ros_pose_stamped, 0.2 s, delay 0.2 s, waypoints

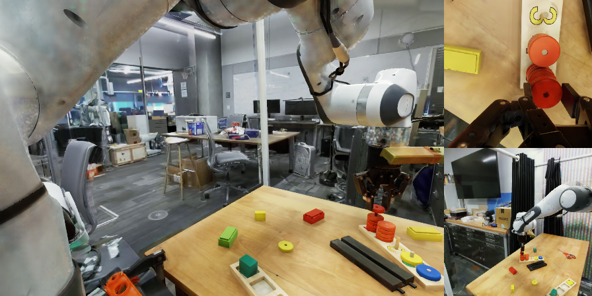R 713 -145 84, 0 0 -100, -76 65 0, 35. Camera 43 -293 366, 64 74 -20, 76 -65 -3
pose: {position: {x: 0.7129, y: -0.1451, z: 0.0845}, orientation: {x: -0.416, y: 0.909, z: 0.001, w: 0.002}}
gripper: {position: 0.0354}

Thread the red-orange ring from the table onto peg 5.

pose: {position: {x: 0.7125, y: -0.1458, z: 0.0809}, orientation: {x: -0.422, y: 0.907, z: 0.000, w: -0.001}}
gripper: {position: 0.0000}
